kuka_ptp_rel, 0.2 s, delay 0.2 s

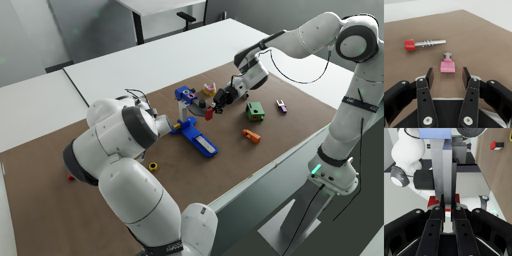R joints 3 7 15 -133 93 94 -51, 390 7 223, -25 97 2, -1 2 -100, 10. L joints 23 32 -49 -122 99 98 -142, 620 443 37, 43 80 -41, 88 -47 0, 52. Camera -175 522 868, 57 -42 -70, -59 -81 0

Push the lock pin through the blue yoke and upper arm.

R: PTP_REL {A1 -0.17, A2 0.08, A3 0.18, A4 0.04, A5 -0.02, A6 0.03, A7 -0.04}
R: GRIP(0.0)
L: GRIP(52.2)
